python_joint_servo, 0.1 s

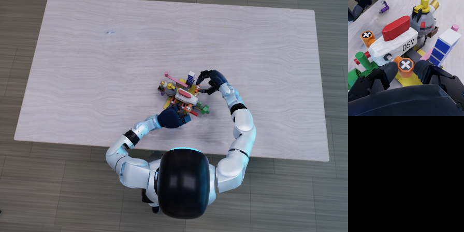R joints -72 -37 82 57 47 -17 5, 378 -78 101, -27 78 -57, 94 33 1, 22, tips -16 75 127, -16 105 125, -51 51 54. L joints -27 38 -40 0 82 -16 50, 246 -13 119, 49 -60 -63, -19 -78 59, 0, tips -1 80 122, 0 85 126, 43 43 56. Camera 31 27 996, 23 1 -97, 3 -100 0
right.servo_j([-1.252, -0.645, 1.429, 0.991, 0.813, -0.305, 0.093])
right.gripper.move(0.022)
right.move_thumb(-0.016, 0.075, 0.127)
right.move_index(-0.016, 0.105, 0.125)
right.move_middle(-0.051, 0.051, 0.054)
left.servo_j([-0.471, 0.668, -0.698, -0.006, 1.424, -0.286, 0.865])
left.gripper.move(0.000)
left.move_thumb(-0.001, 0.080, 0.122)
left.move_index(0.000, 0.085, 0.126)
left.move_middle(0.043, 0.043, 0.056)

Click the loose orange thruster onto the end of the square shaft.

right.servo_j([-1.244, -0.633, 1.433, 1.035, 0.806, -0.325, 0.104])
right.gripper.move(0.000)
right.move_middle(-0.051, 0.051, 0.053)
left.servo_j([-0.487, 0.623, -0.744, 0.091, 1.528, -0.244, 0.958])
